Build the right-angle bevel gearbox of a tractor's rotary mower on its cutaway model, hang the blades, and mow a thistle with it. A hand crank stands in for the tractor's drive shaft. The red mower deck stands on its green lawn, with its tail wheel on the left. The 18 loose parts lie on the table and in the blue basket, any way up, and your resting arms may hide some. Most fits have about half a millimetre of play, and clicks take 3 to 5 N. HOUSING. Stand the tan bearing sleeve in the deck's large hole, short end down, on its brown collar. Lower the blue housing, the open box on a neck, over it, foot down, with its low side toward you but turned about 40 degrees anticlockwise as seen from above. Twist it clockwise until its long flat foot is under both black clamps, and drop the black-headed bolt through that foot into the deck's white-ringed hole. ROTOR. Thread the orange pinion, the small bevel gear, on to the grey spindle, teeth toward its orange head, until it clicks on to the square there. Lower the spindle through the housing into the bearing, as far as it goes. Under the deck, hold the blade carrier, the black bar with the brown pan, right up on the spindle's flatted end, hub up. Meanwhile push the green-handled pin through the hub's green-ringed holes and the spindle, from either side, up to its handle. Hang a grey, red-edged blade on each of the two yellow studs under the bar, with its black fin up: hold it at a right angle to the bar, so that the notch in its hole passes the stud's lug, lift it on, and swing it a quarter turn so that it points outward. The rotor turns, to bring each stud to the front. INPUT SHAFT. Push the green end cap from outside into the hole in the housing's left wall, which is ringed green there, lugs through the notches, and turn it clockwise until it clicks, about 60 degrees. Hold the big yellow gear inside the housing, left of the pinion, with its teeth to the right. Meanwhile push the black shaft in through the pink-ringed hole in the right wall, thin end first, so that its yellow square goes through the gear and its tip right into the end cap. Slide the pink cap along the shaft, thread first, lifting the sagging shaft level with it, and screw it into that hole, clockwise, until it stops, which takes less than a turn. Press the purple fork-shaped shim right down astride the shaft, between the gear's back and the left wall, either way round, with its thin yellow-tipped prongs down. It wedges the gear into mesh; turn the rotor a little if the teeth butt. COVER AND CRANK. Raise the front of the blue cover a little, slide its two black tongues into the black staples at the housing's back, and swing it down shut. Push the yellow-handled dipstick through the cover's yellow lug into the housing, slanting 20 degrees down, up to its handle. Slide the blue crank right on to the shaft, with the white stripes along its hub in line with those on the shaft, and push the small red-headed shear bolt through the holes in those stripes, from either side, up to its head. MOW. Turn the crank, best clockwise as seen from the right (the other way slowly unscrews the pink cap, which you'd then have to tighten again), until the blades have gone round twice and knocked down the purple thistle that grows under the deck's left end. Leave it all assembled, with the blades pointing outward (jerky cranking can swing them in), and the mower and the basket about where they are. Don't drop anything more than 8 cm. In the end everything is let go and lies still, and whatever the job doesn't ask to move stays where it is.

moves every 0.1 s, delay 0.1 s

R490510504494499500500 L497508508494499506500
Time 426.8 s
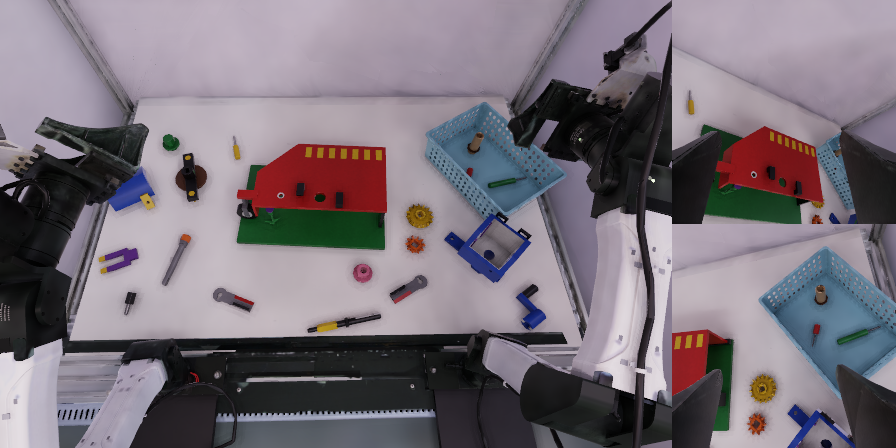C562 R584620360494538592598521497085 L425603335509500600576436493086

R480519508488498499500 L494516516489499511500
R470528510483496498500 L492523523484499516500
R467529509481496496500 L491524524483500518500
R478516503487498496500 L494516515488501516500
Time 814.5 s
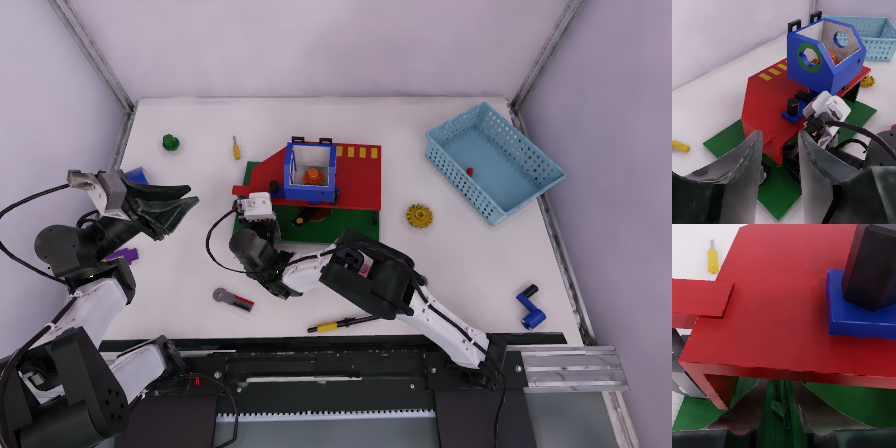C562 R458698366493508599600499507010 L434647341577488563564499423024

R500500504
hold
hold
hold
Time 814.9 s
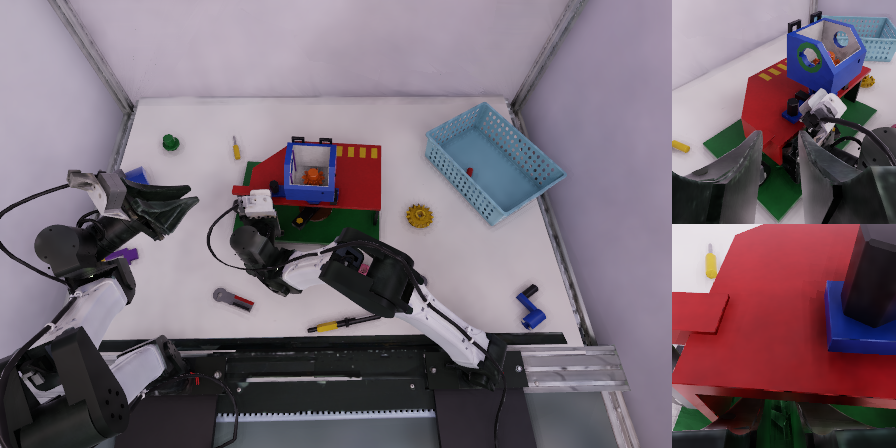C562 R458698368494508600600500506010 L434647341577488563564499423024

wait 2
R499501500500500501500
hold
R500502501
R500504501499500501500
R500504501
R500505502
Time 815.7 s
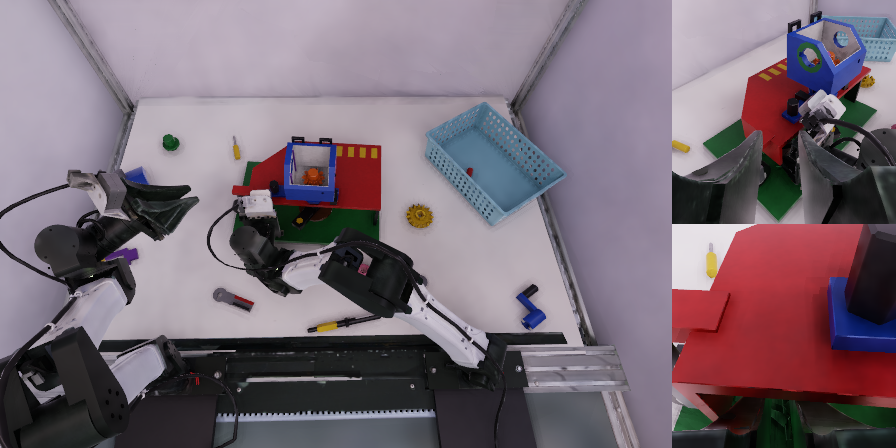C562 R458699368494508599600501506010 L434647341577488563564499423024

R501506502498500500500
R501507502
R502506502
R502506502
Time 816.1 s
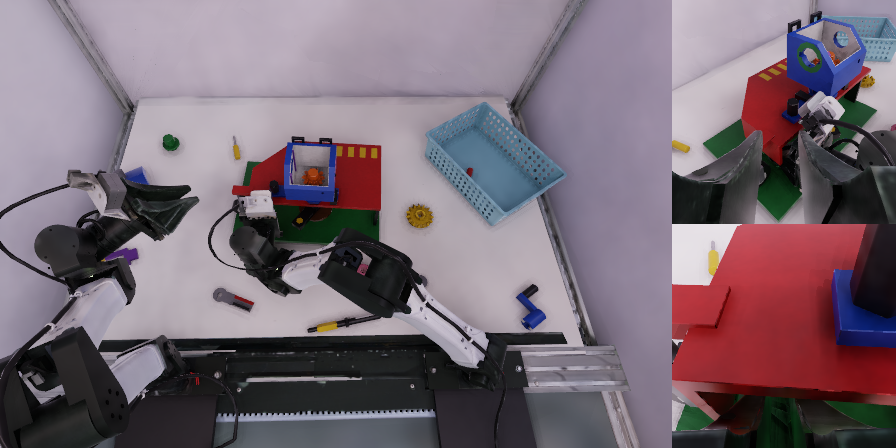C562 R457700368493508599600502507010 L434647341577488563564499423024

R503506502
R503505502498501498500
R503504502498501498500
R503503502
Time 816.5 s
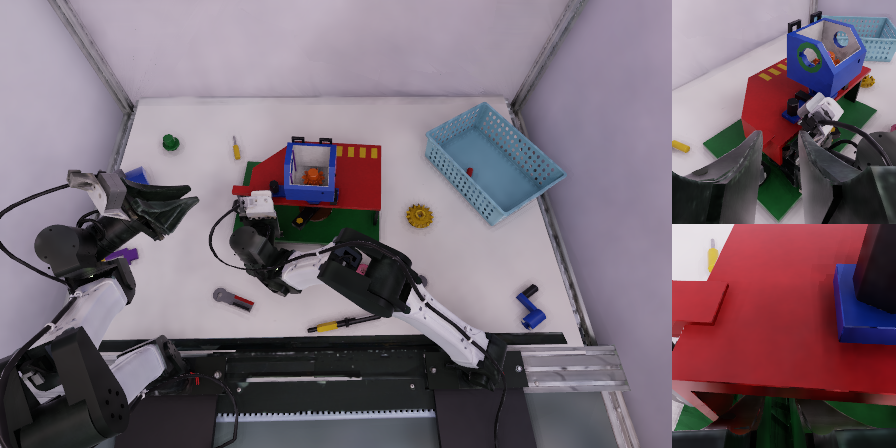C562 R457700368493509599600502507010 L434647341577488563564499423024

R503503501
R503503501
R502502500
hold
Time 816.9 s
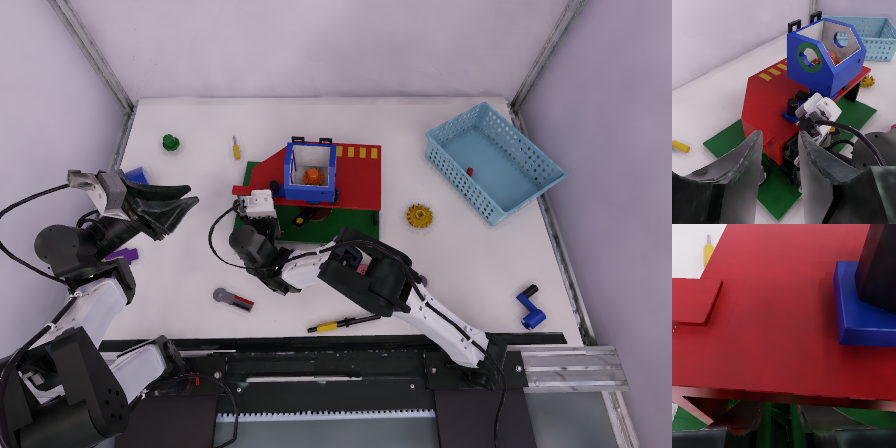C562 R458701368494510599600501506010 L434647341577488563564499423024

hold
hold
R500499500500500499490
R500499500500500499490
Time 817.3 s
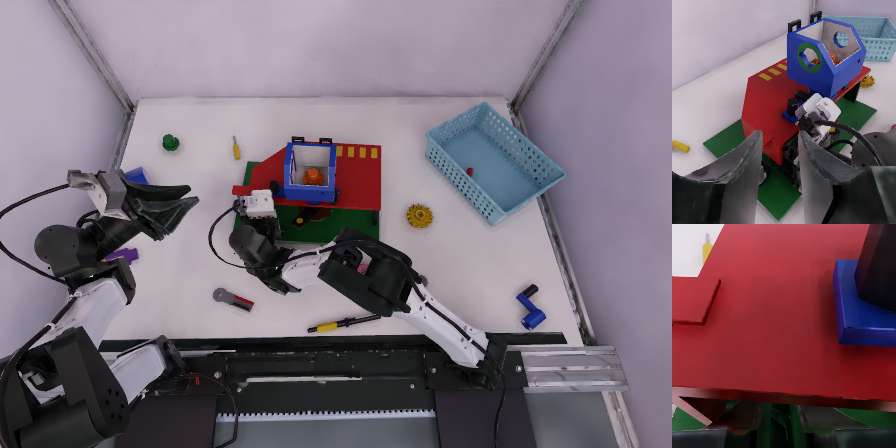C562 R458701368494510599600501506006 L434647341577488563564499423024

R500500500500500499494
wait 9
R499496500501500501498
R498493500
R497491500501500502498
R497488501502500503498
R497485502502500504498
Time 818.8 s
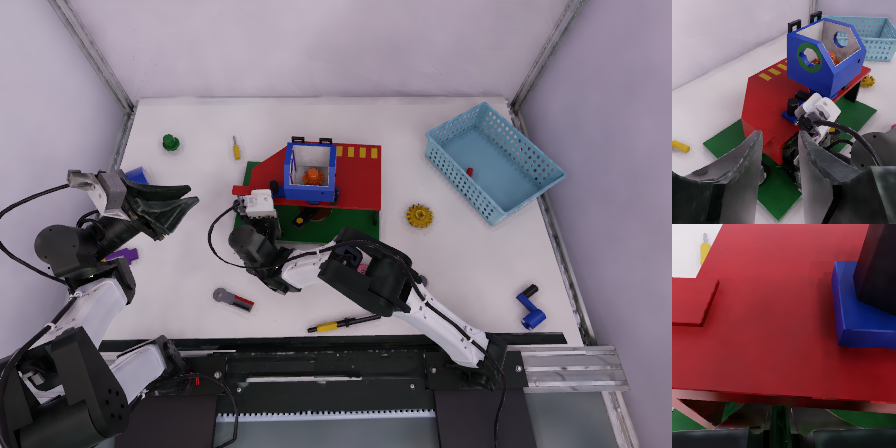C562 R458701368495510599600500506003 L434647341577488563564499423024

R496482502502500505498
R496479502503500505498
R495476502503500506498
R495477502503500506498
R495477502503500506498
R495477502503500506498
R495477502503500506498
R495477502503500506498
R495477502503500506498
R495478502503500506498
R496478502503500506498
R496478502503500506498
R496479502503500506498
R496480502503500507498
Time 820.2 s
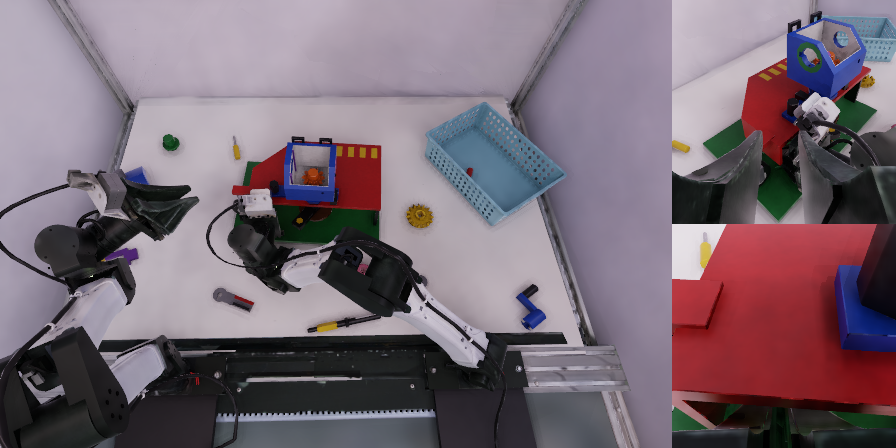C562 R458701368495511599600498506003 L434647341577488563564499423024

R495482502503500507498
R496484502503500507498
R496484502503499507498
R496484501503499507498
R497484500503499507498
R498483499503500507498
R499483497503500507498
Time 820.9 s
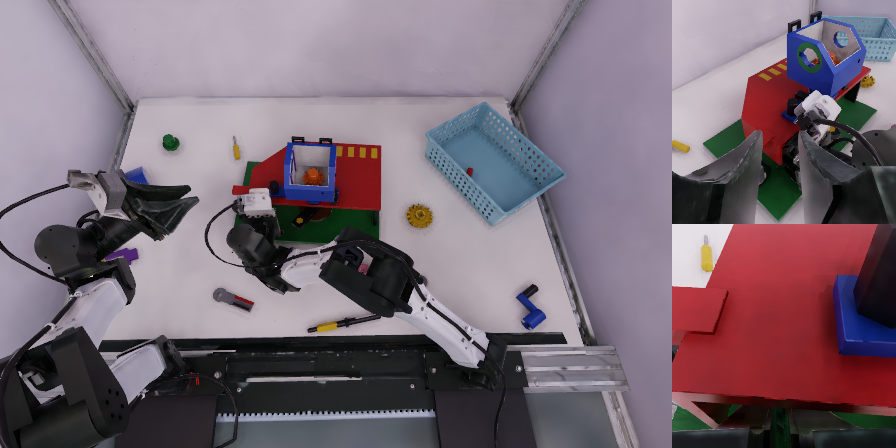C562 R458700368495510599600498505003 L434647341577488563564499423024

R499483496503500507498
R500484496503500507498
R501486497503499507498
R501488498502499507498
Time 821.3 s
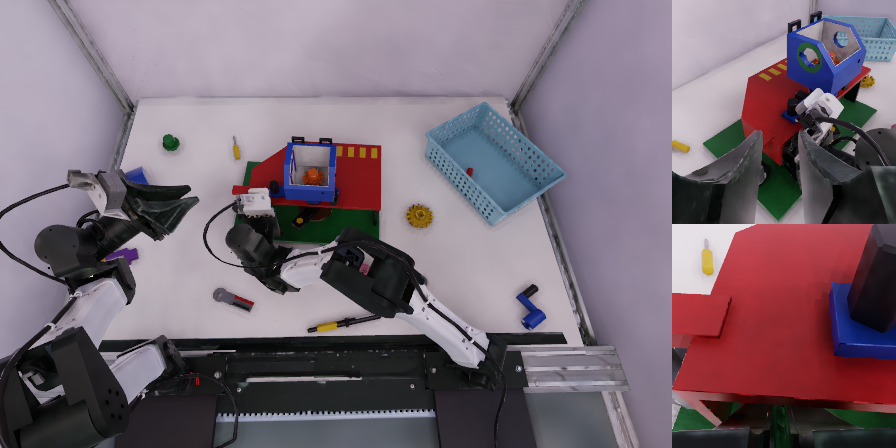C562 R458698368495510599600498505003 L434647341577488563564499423024

R501489499502499507498
R500490499502500507498
R500491499502500507498
R500491499502500507498
R500491500502500506498
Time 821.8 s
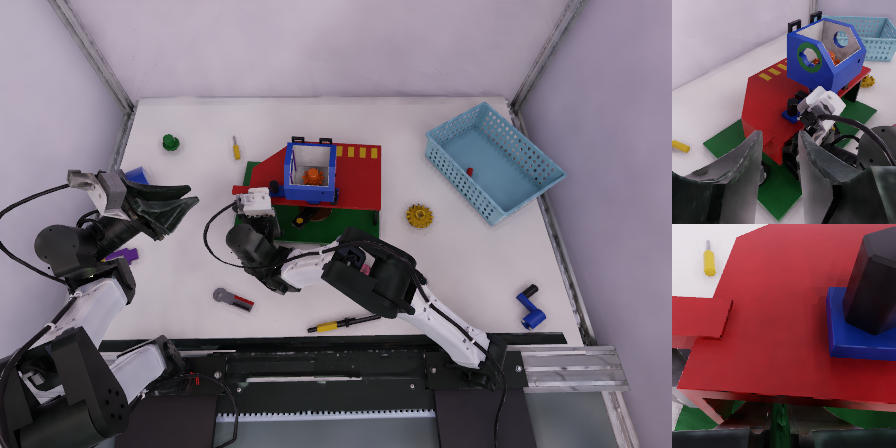C562 R458697367494510599600499506003 L434647341577488563564499423024

R499492500502500506498
R499494501502500505498
R498495501502500504498
R498495501502500504498
